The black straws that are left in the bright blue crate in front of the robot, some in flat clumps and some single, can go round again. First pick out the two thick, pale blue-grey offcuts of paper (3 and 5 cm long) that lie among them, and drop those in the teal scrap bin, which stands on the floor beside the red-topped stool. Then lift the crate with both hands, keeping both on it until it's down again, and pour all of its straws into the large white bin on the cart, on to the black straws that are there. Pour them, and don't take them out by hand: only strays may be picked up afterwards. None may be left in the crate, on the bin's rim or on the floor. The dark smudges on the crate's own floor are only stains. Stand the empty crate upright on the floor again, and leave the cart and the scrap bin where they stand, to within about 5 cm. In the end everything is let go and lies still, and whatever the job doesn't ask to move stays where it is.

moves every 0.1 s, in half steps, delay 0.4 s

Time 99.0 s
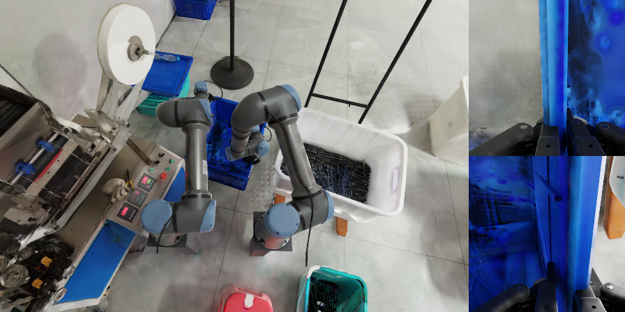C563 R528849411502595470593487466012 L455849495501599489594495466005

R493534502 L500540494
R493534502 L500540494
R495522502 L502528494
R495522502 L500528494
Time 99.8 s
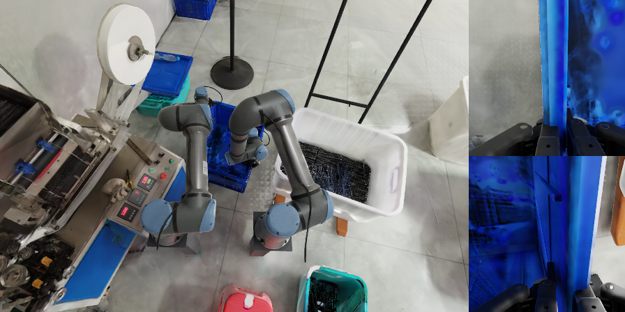C563 R528860411502595470593487466012 L454859495501599489594495466005

R493532502 L500540494
R493534502 L500540494
R493534502 L501540492
R495522502 L501528492
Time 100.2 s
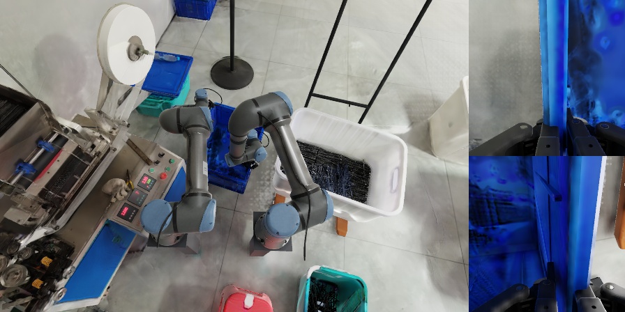C563 R527866410502595470593487466012 L453865495501599489594496466005

R495522502 L501528492
R495524502 L500532494
R493534502 L500540494
R493534502 L501540492
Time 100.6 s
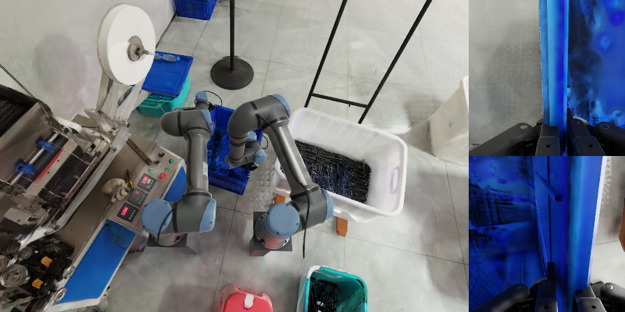C563 R527871410502595470593487466012 L453870495501599489594496466005

R493534502 L501540492
R493534502 L501540492
R493532502 L501540492
R493532502 L501540492
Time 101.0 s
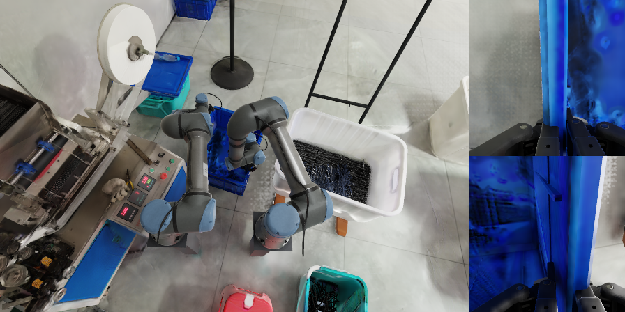C563 R526876411502595470593487466012 L452876495501599490594496466005

R495522502 L501530492
R495520502 L501528492
R495520502 L501526492
R493524502 L501530492
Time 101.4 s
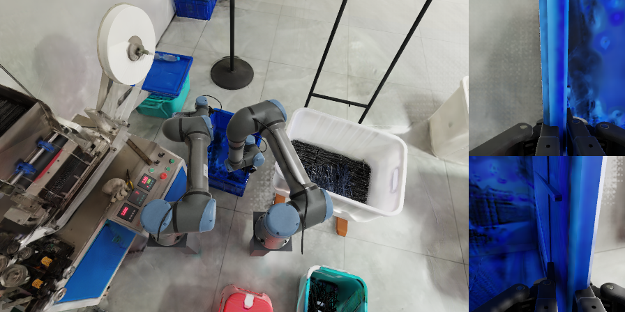C563 R526882410502595470593487466012 L452882495501599490594496466005

R493522502 L501528492
R494520500 L501526490
R496518501 L501526490
R495516502 L501524490
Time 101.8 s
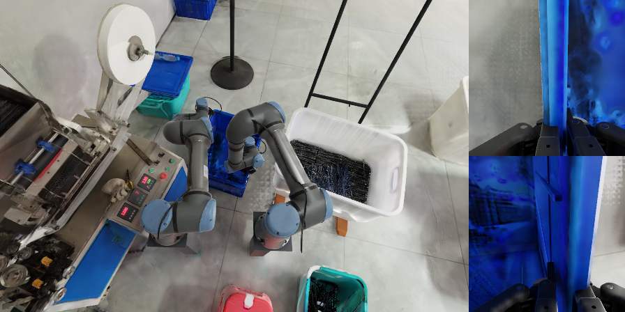C563 R525886411502595470593487466012 L452886495501599490594496466005

R495514502 L503522492
R495512502 L503520492
R495512502 L503518492
R495512502 L503518492
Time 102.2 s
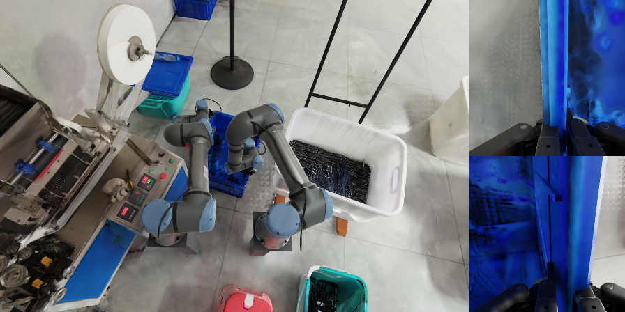C563 R525889410502595470593487466012 L451889495501599490594496466005

R495510502 L503516492
R496508501 L503516491
R495508502 L503514491
R495508502 L503514491
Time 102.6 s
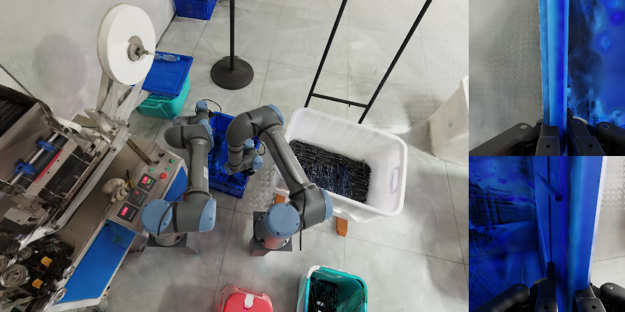C563 R525891410502595470593487466012 L451891495501599490594496466005

R495506502 L503514492
R495506502 L503514491
R495506502 L503514491
R497506503 L503512491
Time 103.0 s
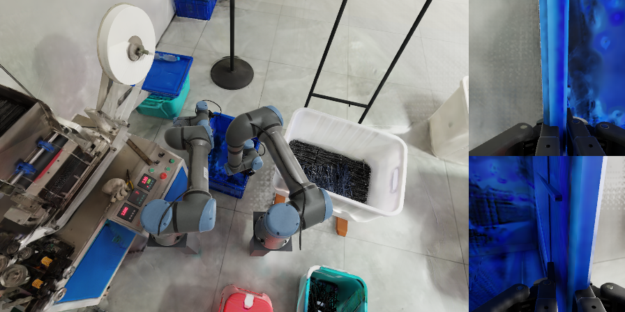C563 R525893410502595470593487466012 L451892495501599490594496466005

R497506501 L503514491
R497506503 L503514491
R495506502 L503514491
R495506502 L503512492
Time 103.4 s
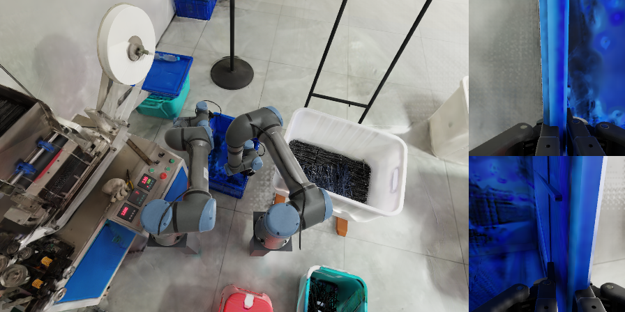C563 R525894410502595470593487466012 L451893495501599490594496466005

R495506502 L503514491
R497506503 L503514491
R497504501 L503512491
R497502501 L503510491
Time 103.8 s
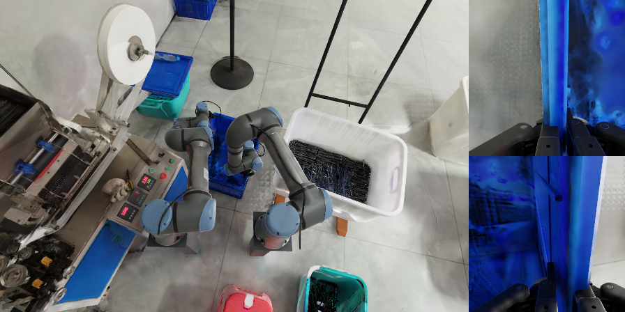C563 R525895410502595470593487466012 L451894495501599490594496466005

R497500501 L503508491
R497500501 L503508491
R497500501 L503508491
R497500501 L503508491
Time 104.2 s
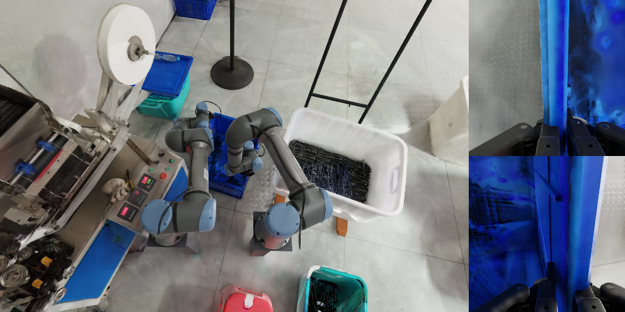C563 R525896410502595470593487466012 L451895495501599490594496466005

R497500503 L503506491
R497500503 L503506491
R497500503502498501540 L503506491498500499540
R494498504502498501540 L504502495498500499540
R494498504502500501540 L504500495498500499540
R497498501500500500540 L501500498498500499540
R499496502500500500538 L501500498500500500540
R499496502500500500526 L500498500500500500529
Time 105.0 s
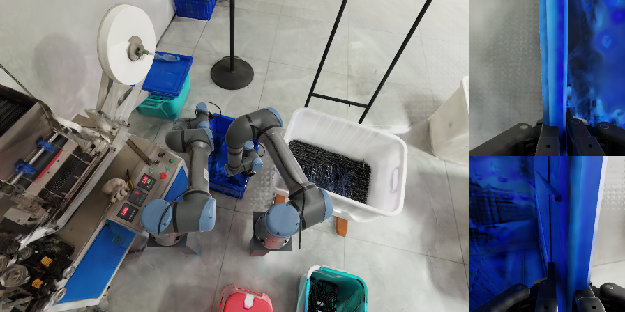C563 R525896410502596471593487466016 L451896494501599489594495466011

R500480500500500500514 L499484496500500500517
R500464500 L499462502
R500428500 L499426504
R499406502 L499404504
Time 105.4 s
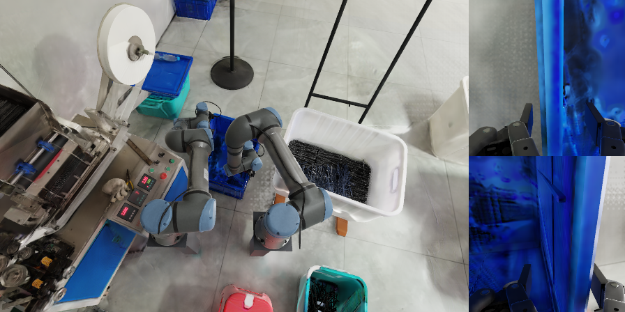C563 R524895411502596471593487466069 L451896494501599489594495466065

R500384500 L499382502
R500380500 L499378504
R500376500 L499376502
R500376500 L501374504
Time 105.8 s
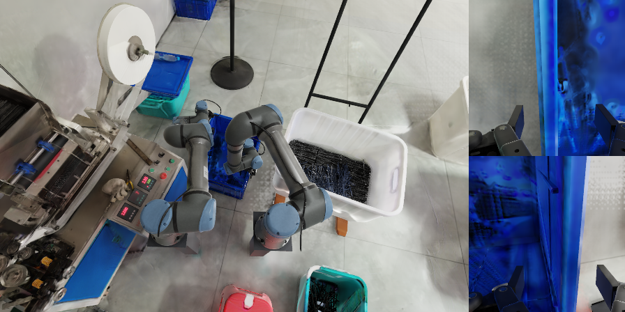C563 R524884410502596471593487466071 L451885494501599488594495466069

R500392500 L499390502
R500408500 L499406502
R500448500 L500448500
R500478500 L500478500
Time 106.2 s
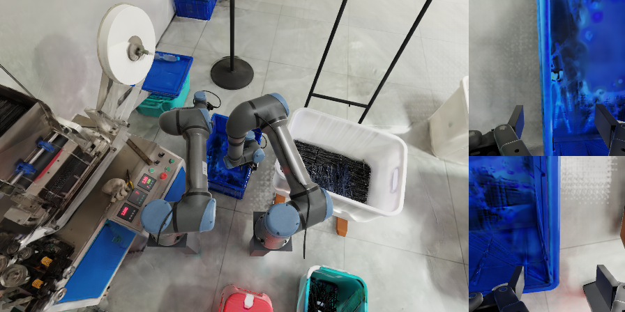C563 R524862410502596471593487466071 L451863494501599489594495466069

hold
hold
hold
hold
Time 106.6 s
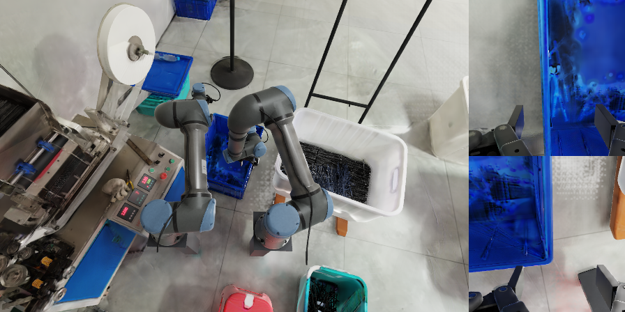C563 R524851411502596471593487466071 L451851495501599489594495466069

hold
hold
hold
hold
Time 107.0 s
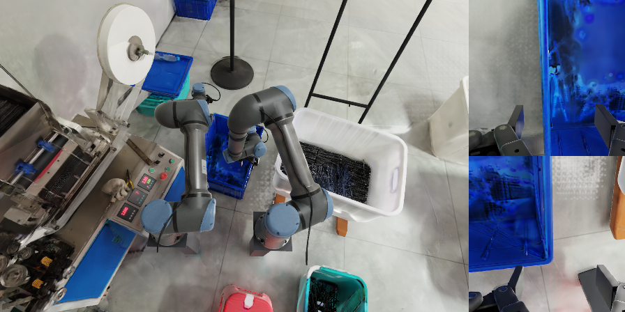C563 R524851411502596471593487466071 L451851495501599489594495466069

hold
hold
hold
hold
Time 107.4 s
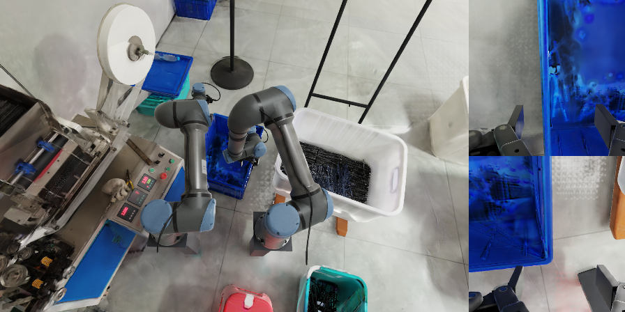C563 R524851410502596471593487466071 L451851495501599489594495466069

hold
hold
hold
hold
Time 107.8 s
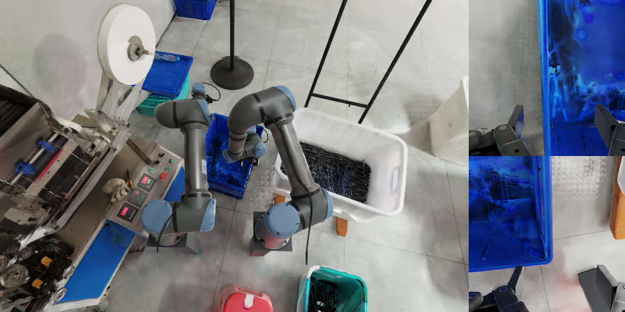C563 R524851410502596471593487466071 L451851494501599489594495466069

done
